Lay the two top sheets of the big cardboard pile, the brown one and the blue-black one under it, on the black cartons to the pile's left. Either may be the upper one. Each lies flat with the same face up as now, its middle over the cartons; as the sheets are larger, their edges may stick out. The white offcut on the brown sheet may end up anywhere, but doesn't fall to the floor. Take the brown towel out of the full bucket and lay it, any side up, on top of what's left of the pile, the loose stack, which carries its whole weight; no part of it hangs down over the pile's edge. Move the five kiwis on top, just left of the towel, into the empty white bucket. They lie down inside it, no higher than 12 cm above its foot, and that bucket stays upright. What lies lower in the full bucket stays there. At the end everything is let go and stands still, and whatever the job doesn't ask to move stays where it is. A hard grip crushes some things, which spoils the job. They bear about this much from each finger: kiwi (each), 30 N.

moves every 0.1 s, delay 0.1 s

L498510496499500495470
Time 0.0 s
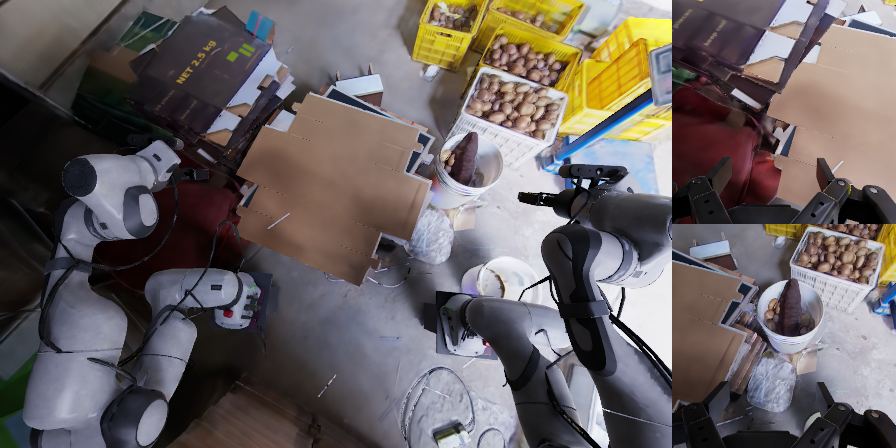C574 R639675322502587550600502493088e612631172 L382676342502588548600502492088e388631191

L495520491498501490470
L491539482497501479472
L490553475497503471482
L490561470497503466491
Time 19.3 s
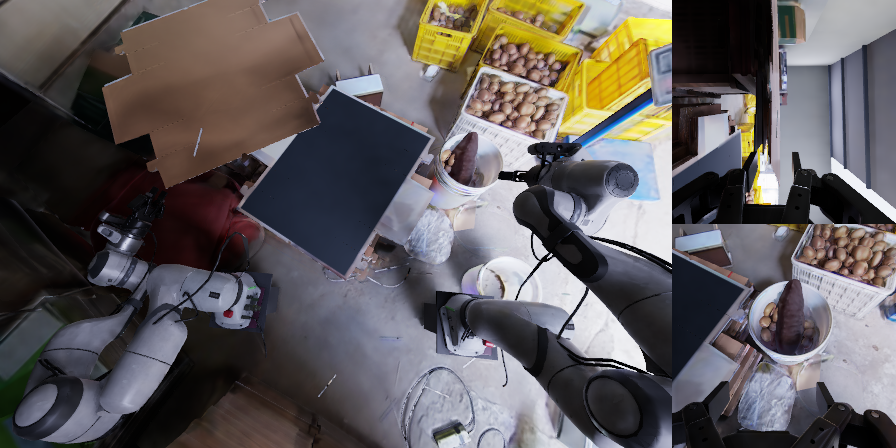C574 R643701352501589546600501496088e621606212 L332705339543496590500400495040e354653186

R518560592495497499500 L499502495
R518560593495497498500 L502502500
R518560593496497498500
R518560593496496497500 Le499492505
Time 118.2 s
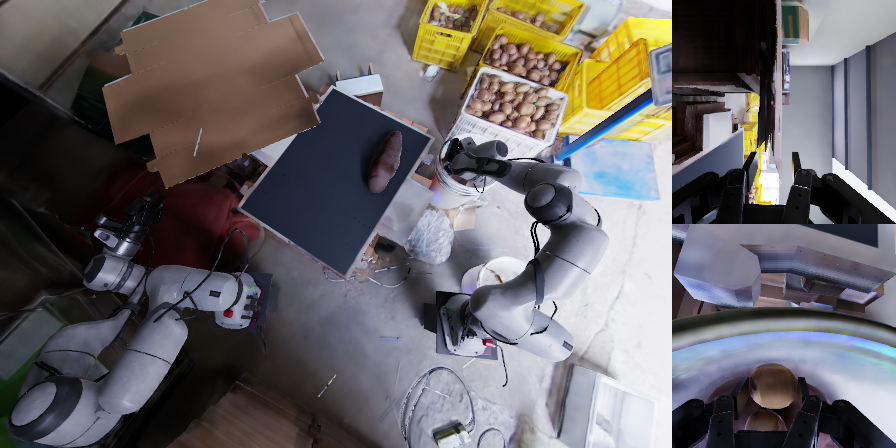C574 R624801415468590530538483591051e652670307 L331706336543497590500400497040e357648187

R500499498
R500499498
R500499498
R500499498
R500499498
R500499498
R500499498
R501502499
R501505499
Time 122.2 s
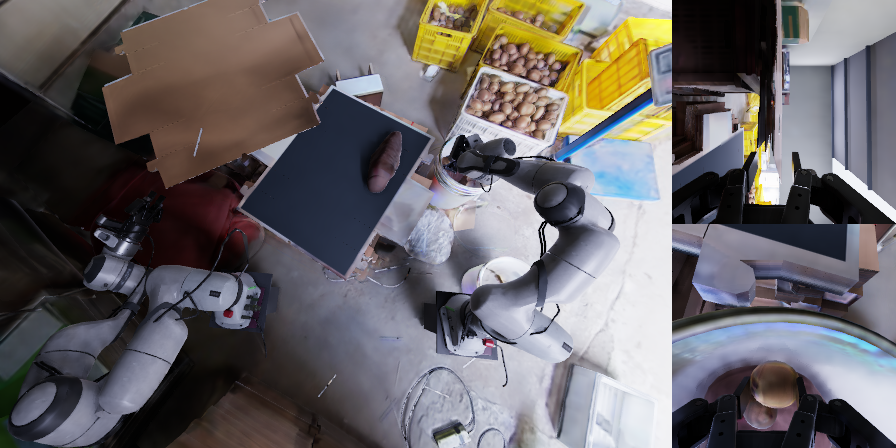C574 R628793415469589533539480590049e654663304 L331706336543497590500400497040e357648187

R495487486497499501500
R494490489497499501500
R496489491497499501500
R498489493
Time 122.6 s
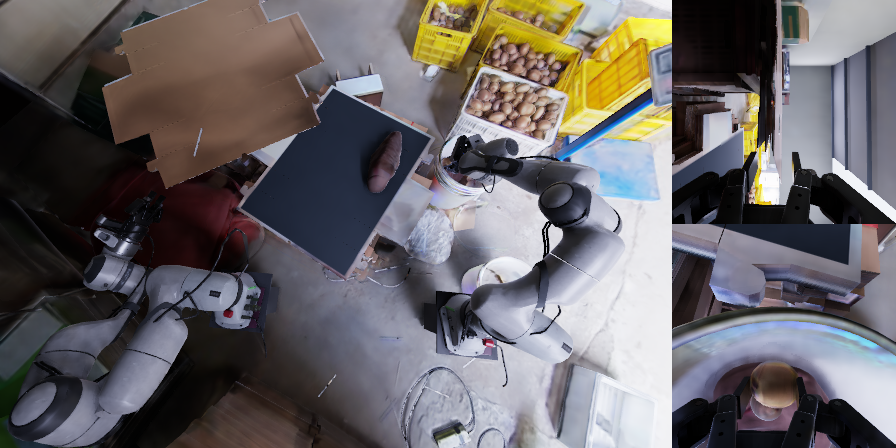C574 R628792412469590531538481591049e655660303 L331706336543497590500400497040e357648187

R500490495
R501493497
R500498498
hold
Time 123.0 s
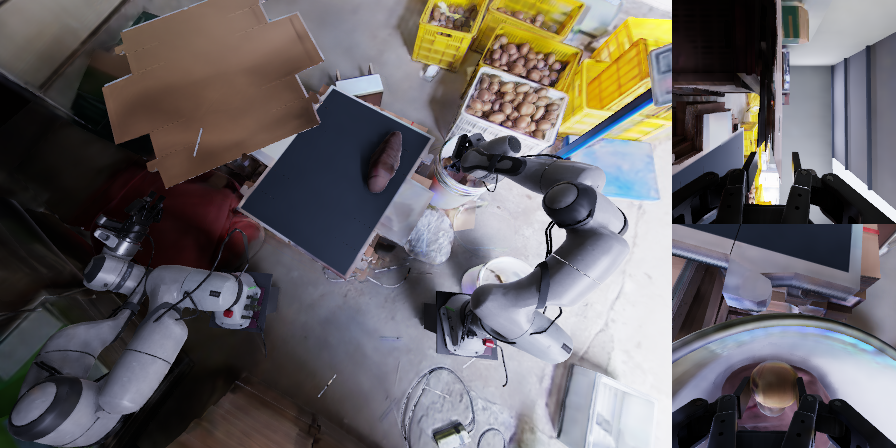C574 R628788411469590529537483591049e655657302 L331706336543497590500400497040e357648187

R499503501
R499502502
R500502503
R500502503
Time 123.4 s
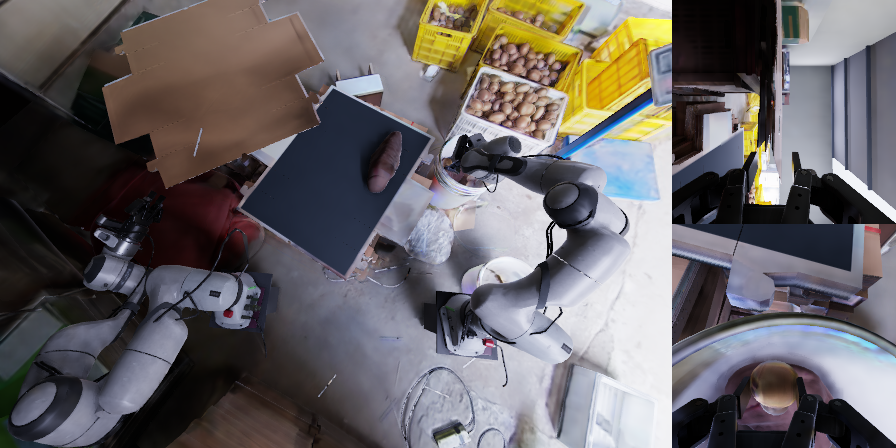C574 R628788410468590529538484591049e655657301 L331706336543497590500400497040e357648187

R500502503
R500502503
R500502503
R500502503
R502496502
R504491500
R507479495
R511467490
R515450477
R517437464498499498500
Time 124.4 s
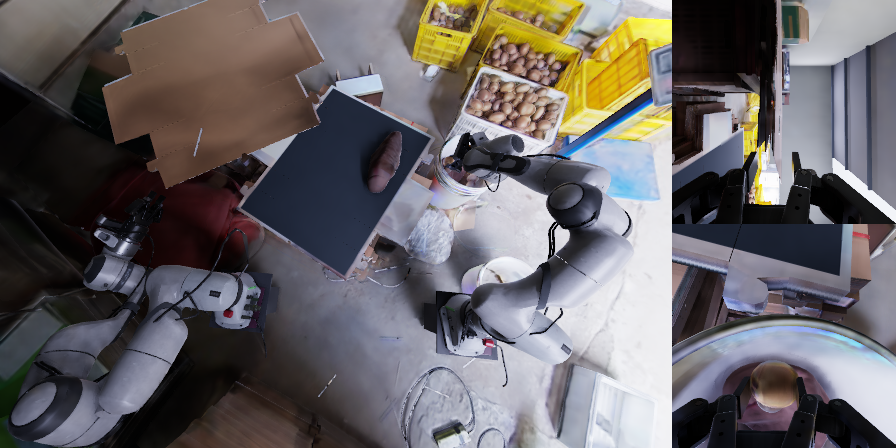C574 R629784411468589531539483590049e656654299 L331706336543497590500400497040e357648187

R520435445495498496500
R523437432494497495500
R527452417493497494500
R530465408493497494500
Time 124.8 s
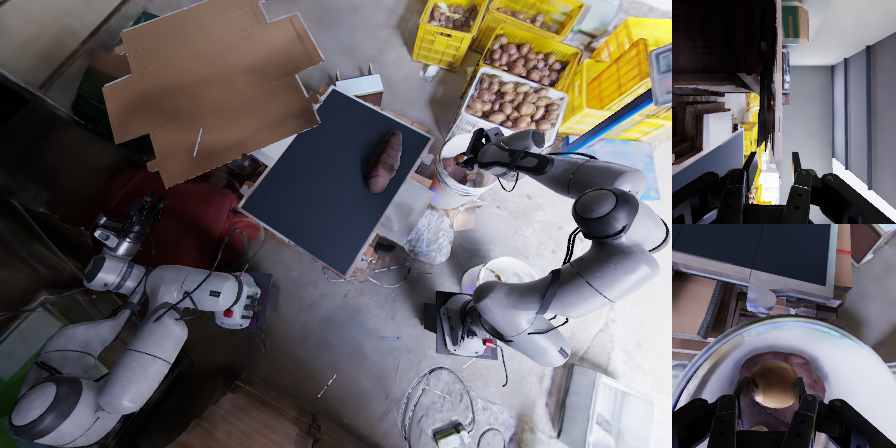C574 R635768402468590530540484590049e659640289 L331706336543497590500400497040e357648187

R533479402492497493500
R534486401493498493500
R533489402493498493500
R532490404493497493500
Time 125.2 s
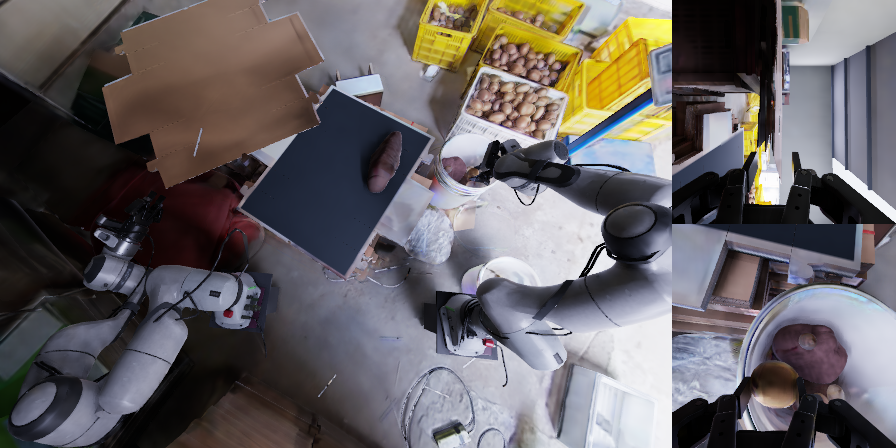C574 R644761379471593524539489591049e659626275 L331706336543497590500400497040e357648187

R533491405494497493500
R533493406494497493500
R534496406494498493500
R534498407494498493500
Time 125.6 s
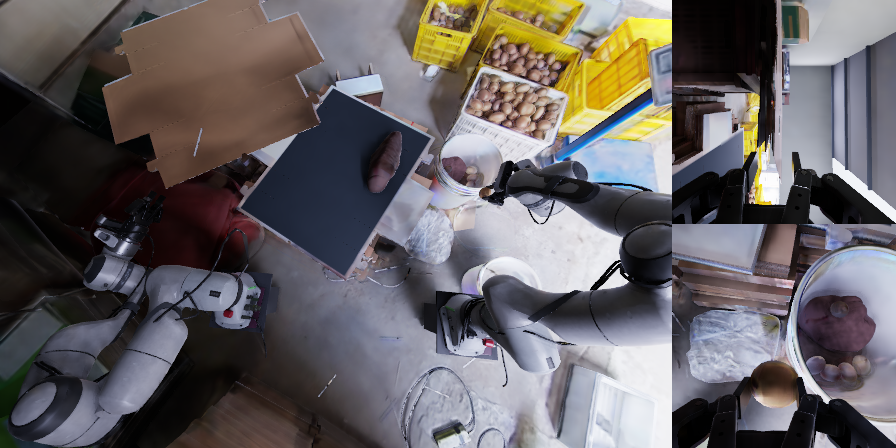C574 R654761355474595519538492592049e656617262 L331706336543497590500400497040e357648187

R534501408494497493500
R533503409494497493500
R533506410495497493500
R533509411495497493500
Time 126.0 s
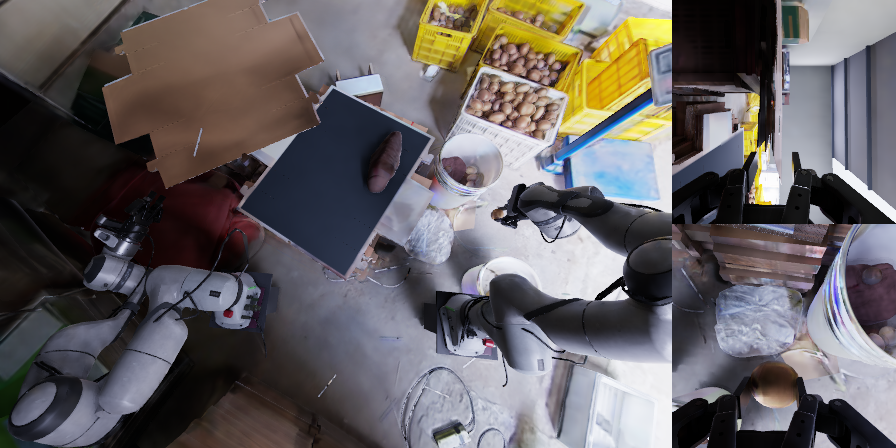C574 R664762331477596516538494592049e650611252 L331706336543497590500400497040e357648187

R534511412495497493500
R534512414495497493500
R535513416496498493500
R536513417497498494500
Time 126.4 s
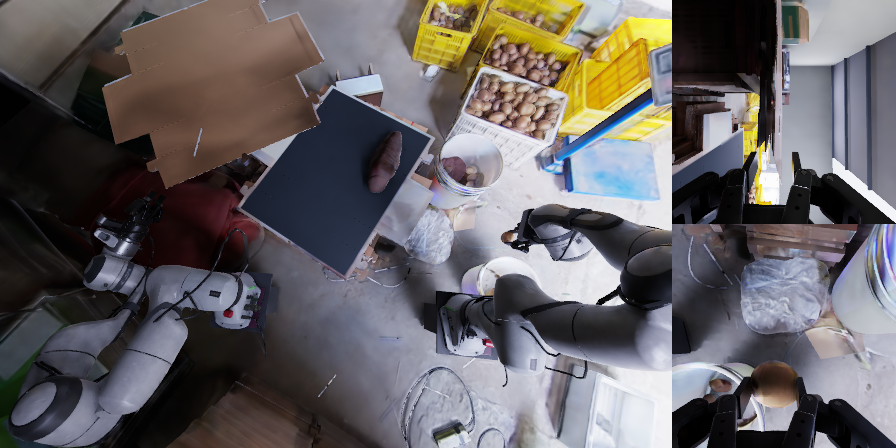C574 R674767304480597511537498593049e646608246 L331706336543497590500400497040e357648187

R536514417497498494500
R536515417496497494500
R534519421496497494500
R531523427497497495500
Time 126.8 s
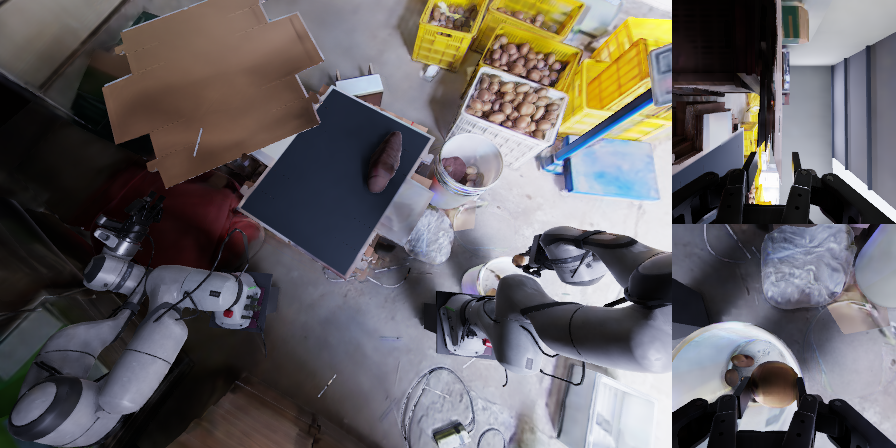C574 R685771280484598507538500593049e648608241 L331706336543497590500400497040e357648187

R523533445499497496500
R516542461500497498500
R507543482
R503540497
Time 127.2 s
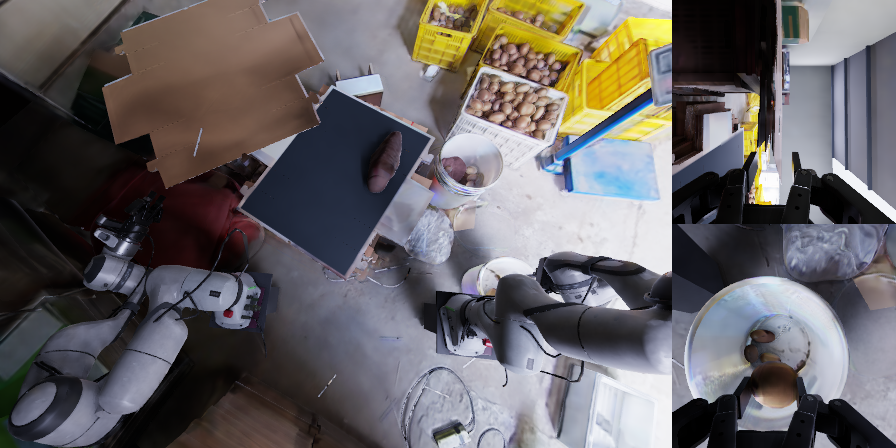C574 R691780263486599504536501593049e657612237 L331706336543497590500400497040e357648187

R503527506
R504516508
R506507506
R506502503
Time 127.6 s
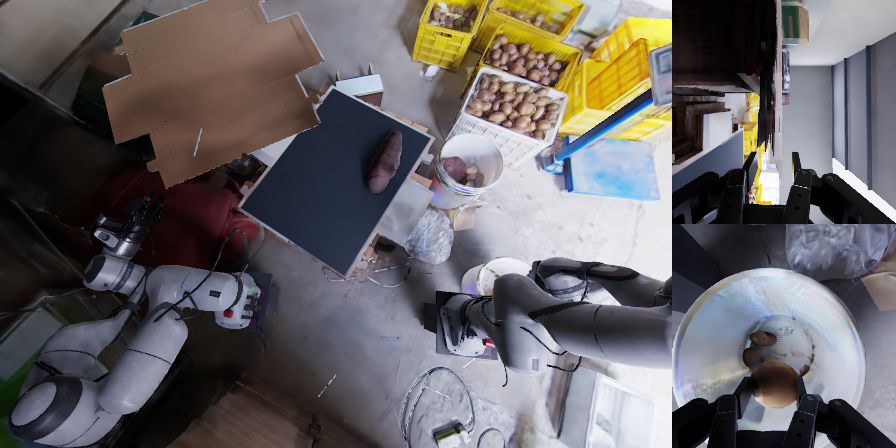C574 R690787264485599505536501593049e666617237 L331706336543497590500400497040e357648187

R506500502
R505500501
R503500501
R502500501
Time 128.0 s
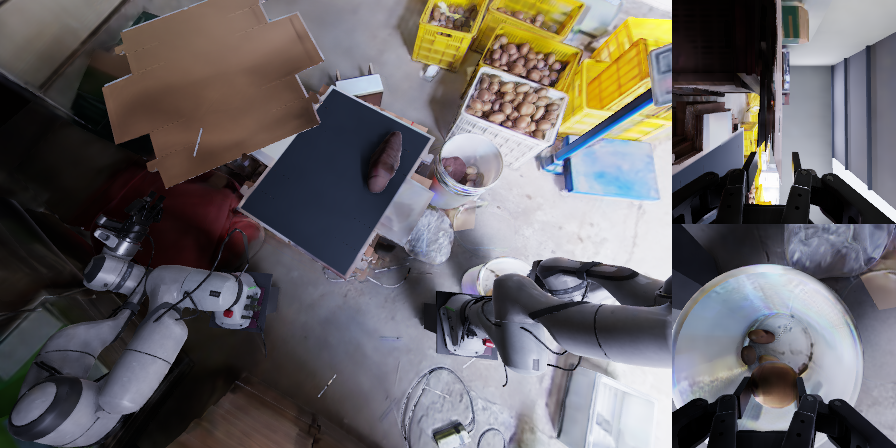C574 R691787264486599505535500594049e666618237 L331706336543497590500400497040e357648187

hold
hold
hold
hold
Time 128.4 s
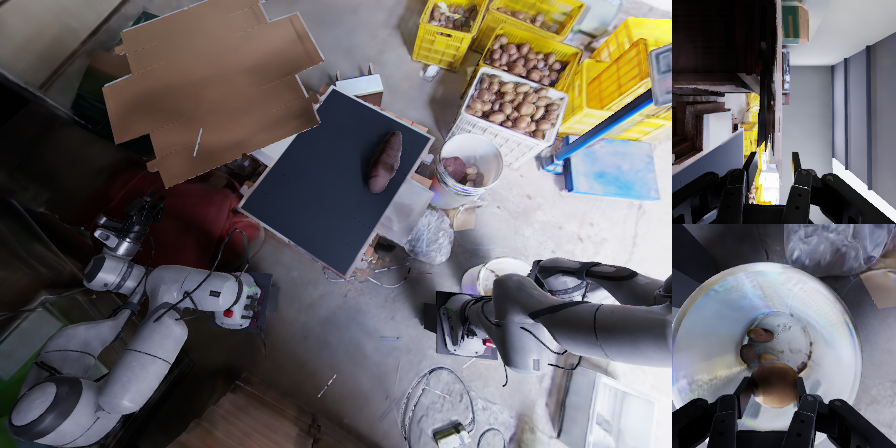C574 R692787264487599505535500594049e667618238 L331706336543497590500400497040e357648187

R500511500
R500521500
R499546501
R499566502
R498584502
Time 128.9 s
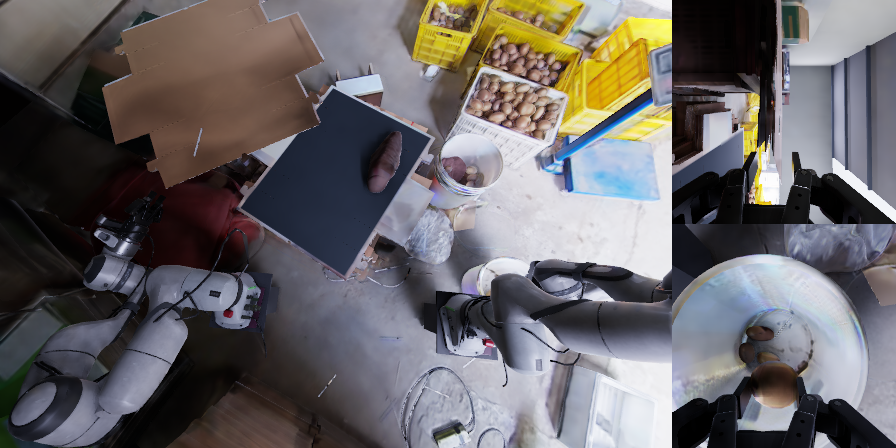C574 R692794264488599505535500594049e674625242 L331706336543497590500400497040e357648187

R499595502
R500600502
R501601502
R502595502
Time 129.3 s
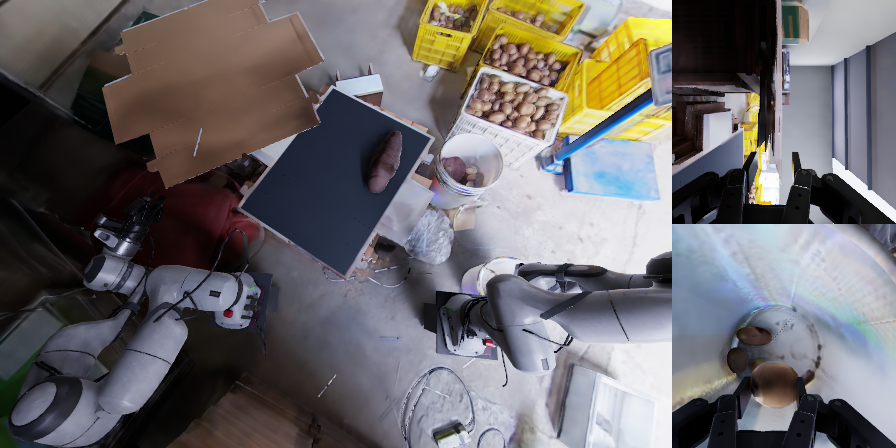C574 R691819264487599505535500594049e689647249 L331706336543497590500400497040e357648187

R503589502
R504576503
R504565503
R504550503
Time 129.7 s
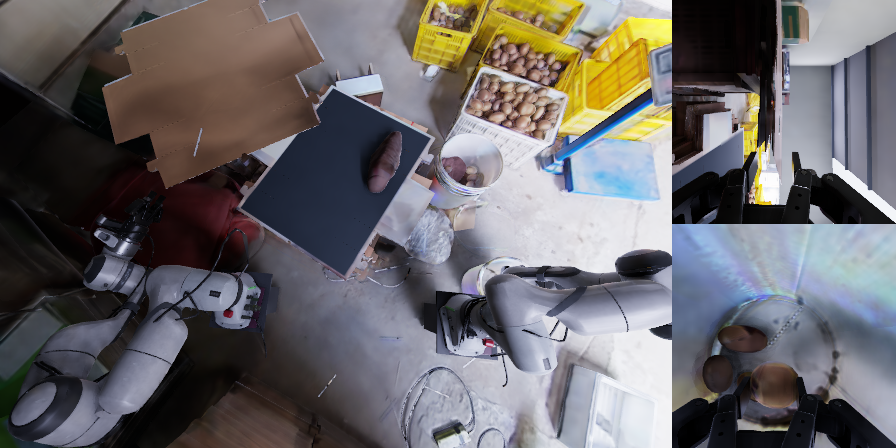C574 R690839264486599504535501594049e696668253 L331706336543497590500400497040e357648187

R504538503
R504524503
R504513504
R503505504
